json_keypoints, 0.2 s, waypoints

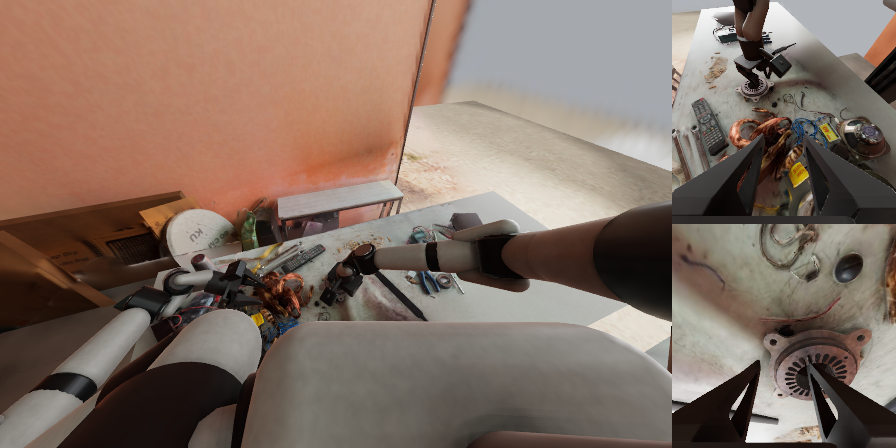R 397 26 15, -1 0 -100, 58 81 -1, 57. L 318 271 144, 0 -84 -54, -100 0 0, 46. Base. Camera 63 60 691, 70 0 -72, 0 -100 1
{"right": {"points": [398.2, 26.9, 135.5, 374.8, -4.8, 15.8, 419.6, 57.5, 15.1]}, "left": {"points": [317.6, 371.6, 208.9, 284.6, 270.8, 143.6, 351.0, 271.0, 143.5]}, "base": [0.0, 0.0, 0.000]}

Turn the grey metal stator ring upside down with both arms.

{"right": {"points": [398.3, 27.4, 132.0, 374.8, -4.4, 12.4, 419.9, 58.1, 11.7]}, "left": {"points": [317.7, 372.0, 208.7, 284.8, 270.6, 144.3, 351.7, 271.2, 143.9]}, "base": [-0.2, -0.1, 0.000]}
